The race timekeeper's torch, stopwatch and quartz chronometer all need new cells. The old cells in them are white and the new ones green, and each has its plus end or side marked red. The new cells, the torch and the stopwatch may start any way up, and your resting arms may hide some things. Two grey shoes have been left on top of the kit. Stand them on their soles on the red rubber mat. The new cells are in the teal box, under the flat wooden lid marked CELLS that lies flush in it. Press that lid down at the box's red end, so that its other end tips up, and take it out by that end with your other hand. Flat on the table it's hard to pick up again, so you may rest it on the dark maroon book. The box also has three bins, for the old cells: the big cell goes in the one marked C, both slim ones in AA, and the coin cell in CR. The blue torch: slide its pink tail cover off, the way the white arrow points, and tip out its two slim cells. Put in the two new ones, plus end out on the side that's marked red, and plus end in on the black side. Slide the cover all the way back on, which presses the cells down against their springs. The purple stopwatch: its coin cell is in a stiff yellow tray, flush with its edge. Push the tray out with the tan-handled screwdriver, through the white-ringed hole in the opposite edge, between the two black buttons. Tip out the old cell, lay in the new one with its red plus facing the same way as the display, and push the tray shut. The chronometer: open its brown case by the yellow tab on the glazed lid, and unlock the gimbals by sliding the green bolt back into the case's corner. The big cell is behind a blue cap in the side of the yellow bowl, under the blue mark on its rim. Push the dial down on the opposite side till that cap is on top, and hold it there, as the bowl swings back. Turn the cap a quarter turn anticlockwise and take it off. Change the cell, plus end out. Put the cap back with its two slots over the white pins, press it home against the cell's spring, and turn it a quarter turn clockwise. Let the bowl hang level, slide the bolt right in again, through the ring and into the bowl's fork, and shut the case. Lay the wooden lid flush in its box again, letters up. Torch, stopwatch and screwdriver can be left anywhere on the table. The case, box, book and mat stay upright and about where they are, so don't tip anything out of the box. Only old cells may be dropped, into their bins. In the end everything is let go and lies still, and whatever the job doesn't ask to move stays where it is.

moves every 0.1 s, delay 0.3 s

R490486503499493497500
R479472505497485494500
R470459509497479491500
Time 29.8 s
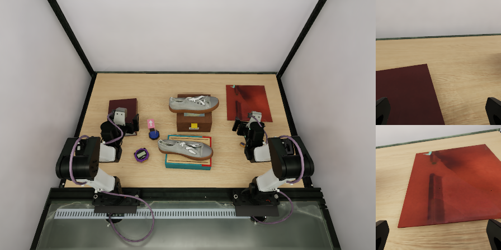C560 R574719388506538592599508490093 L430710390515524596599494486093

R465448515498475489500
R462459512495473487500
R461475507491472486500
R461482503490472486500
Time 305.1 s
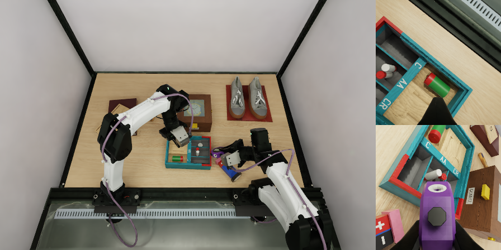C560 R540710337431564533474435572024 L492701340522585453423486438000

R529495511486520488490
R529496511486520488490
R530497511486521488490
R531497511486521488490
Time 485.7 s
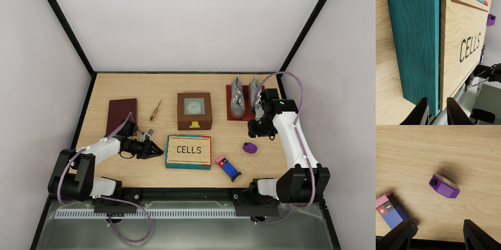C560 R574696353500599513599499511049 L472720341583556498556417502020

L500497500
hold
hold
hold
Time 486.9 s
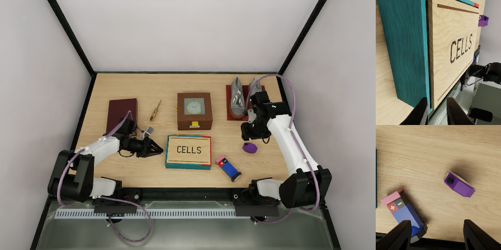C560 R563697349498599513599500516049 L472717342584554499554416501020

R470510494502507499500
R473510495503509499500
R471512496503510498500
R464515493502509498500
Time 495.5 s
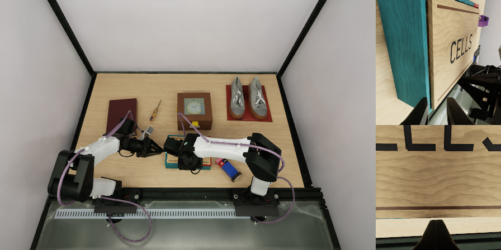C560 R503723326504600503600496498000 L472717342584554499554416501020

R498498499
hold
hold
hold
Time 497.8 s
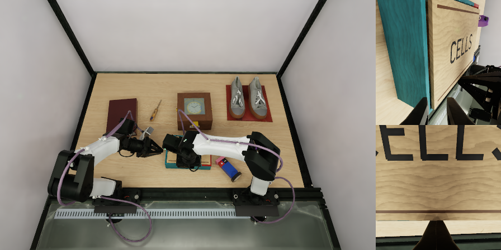C560 R501722329502600502600498498000 L472717342584554499554416501020

hold
hold
R505494500
R509487500
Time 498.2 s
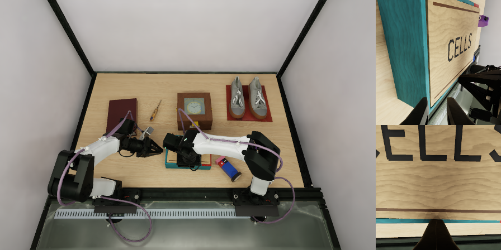C560 R502722329502600502600498498000 L472717342584554499554416501020

R521487506
R530487514
R538488519
R545493518
R546498515
R542500514500496500500
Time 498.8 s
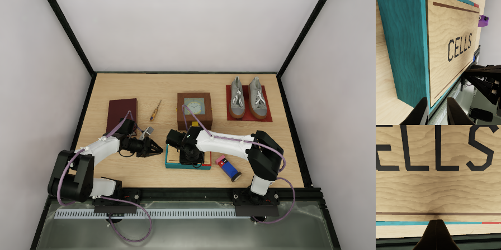C560 R508719333502600502600498496000 L472717342584554499554416501020

R531500508500496500500
R526499506500496500500
R522500505500496501500
R523501504
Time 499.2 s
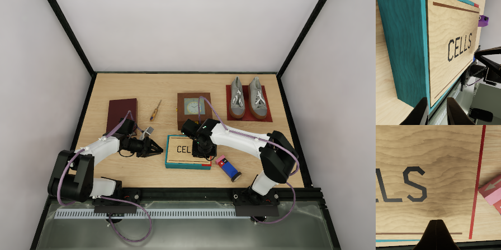C560 R520719340502600502600498495000 L472717342584554499554416501020

R522501504
R515500501
R511502499
R509505498
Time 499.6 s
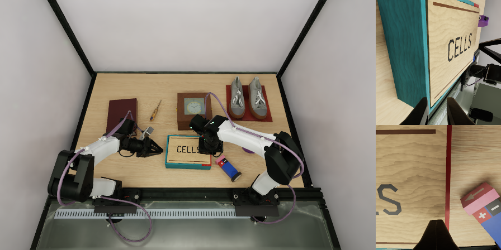C560 R526719343503600502600497496000 L472717342584554499554416501020

R509507498
R507506498
R503506498
R500507499
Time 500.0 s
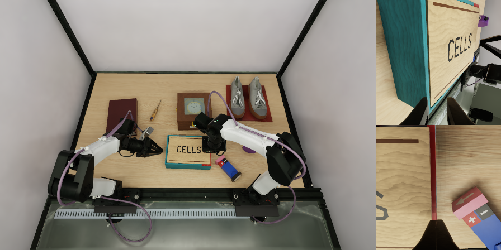C560 R529719343504600501600496498000 L472717342584554499554416501020

R498508499
R499507498
R499505498
R499504498
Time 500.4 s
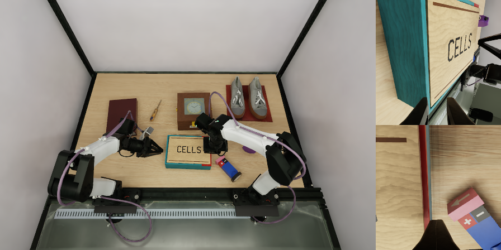C560 R530721343504600501600496499000 L472717342584554499554416501020

R499503498
R500503498
R500503497
R499503498
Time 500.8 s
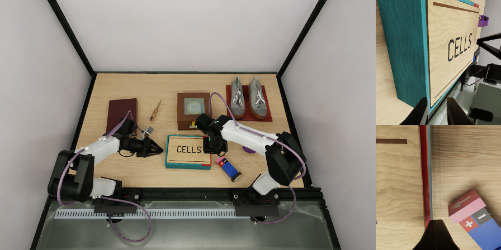C560 R530721343504600501600496499000 L472717342584554499554416501020

R499500499
R498498500
R499498500
hold
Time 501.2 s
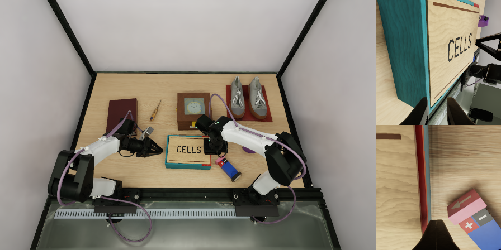C560 R530723343503600501600497499000 L472717342584554499554416501020

hold
hold
hold
R499501500
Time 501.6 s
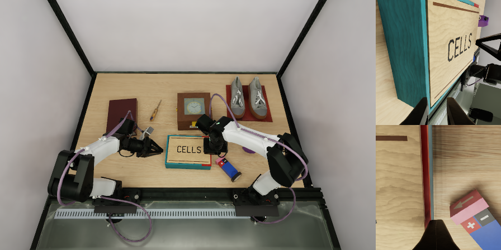C560 R530722343501600502600499499000 L472717342584554499554416501020

R498501500
R496501500
R496501500
R495502501
R494502501
R493502501
R492502502
R492502503
R491502503
R491500504
R492499505
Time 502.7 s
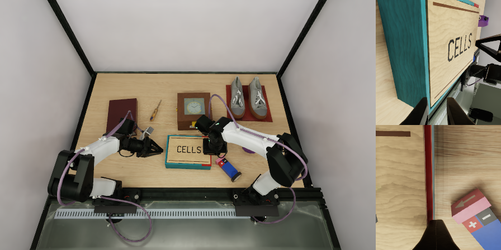C560 R529722342502600501600498499000 L472717342584554499554416501020

R492499505
R493499505
R493499505
R494498505
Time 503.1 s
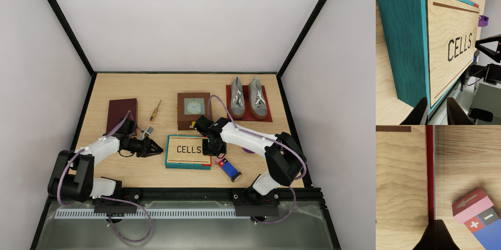C560 R529723342502600501600498499000 L472717342584554499554416501020

R495498504
R497498502
hold
hold
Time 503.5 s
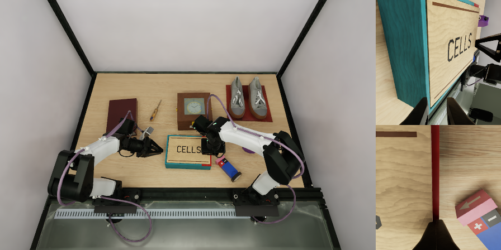C560 R527723343502600501600498498000 L472717342584554499554416501020

hold
hold
R503483500 L496480500500500500540
R504465500 L492460500500500500540
R515452500500500499534 L488442499500500500526
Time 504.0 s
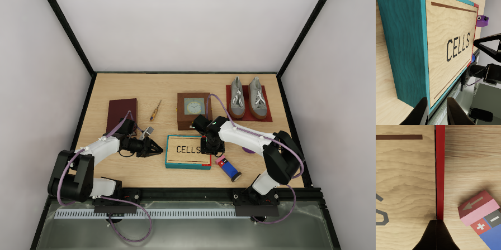C560 R527722343501600502600499498000 L472717342584554499554416501020

R529448496499500499534 L487436495
R536458491498499497540 L490460486494502501500
R536469490498499497527 L495484482490503500500
R527480490497497497521 L499500481489503500500
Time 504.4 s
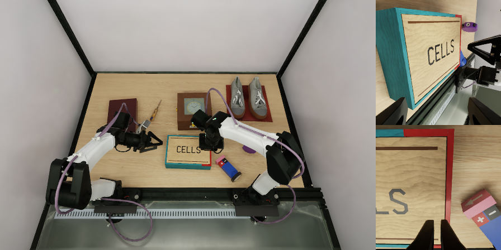C560 R526712346499600504600501497033 L469701347584554505554416495060

R522486492497497497509 L500503486492502499500
R518487494498497498500 L501501491494501499500
R515487495 L501500494496501498500
R514487495 L501500495496501498500
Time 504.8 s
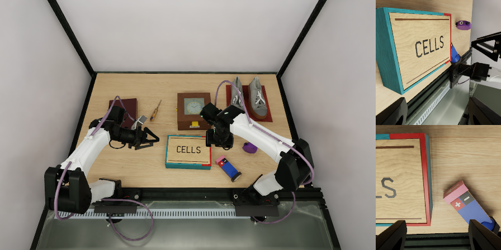C560 R533705344501600502600499496059 L468697344583556502556417498060

R513487496 L501500497498501498500
R513487497
R511489497
R509491496
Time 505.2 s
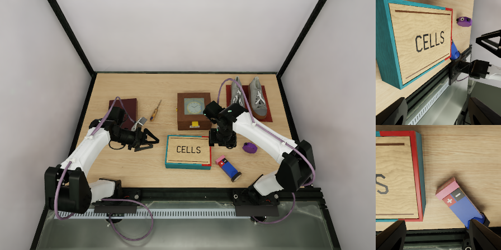C560 R536703344502600501600498497060 L468697342583555499555417501060

R507493496
R506494496
R506494497
R505494497
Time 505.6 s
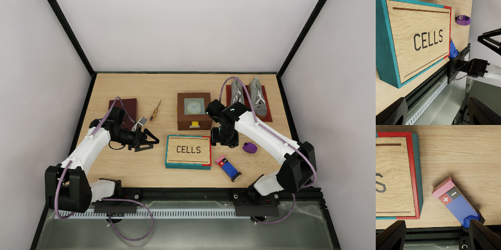C560 R537702344502600501600498498060 L468697342584554499554416501060

R505494497
R503496498
R502499499
hold
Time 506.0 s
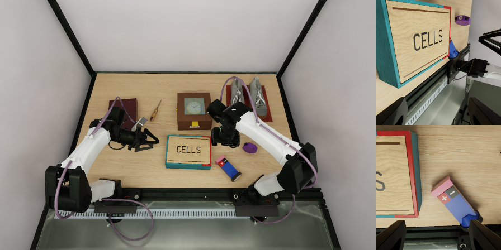C560 R538700343501600502600499498060 L468697342584554499554416501060

hold
hold
hold
hold
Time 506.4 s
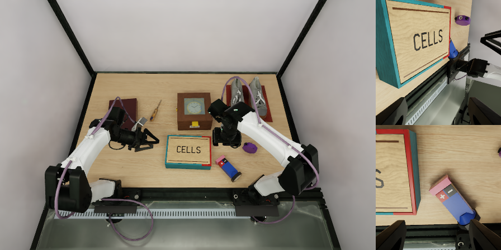C560 R539700343502600502600498499060 L468697342584554499554416501060

hold
hold
hold
hold
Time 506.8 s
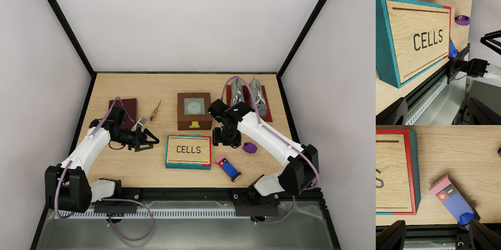C560 R539700343502600502600498499060 L468697342584554499554416501060

hold
hold
hold
hold
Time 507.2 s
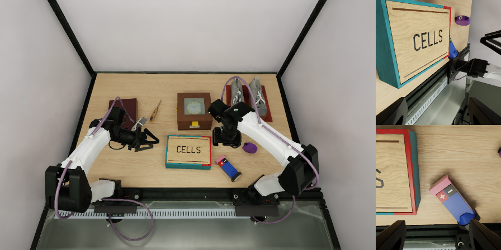C560 R539700343502600502600498499060 L468697342584554499554416500060

hold
hold
hold
hold
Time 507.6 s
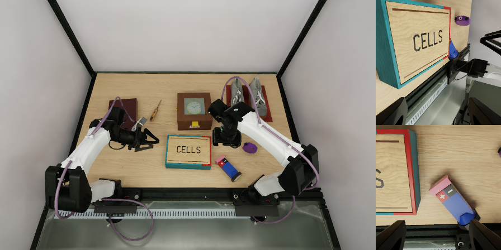C560 R539700343502600502600498499060 L468697342584554499554416500060

done
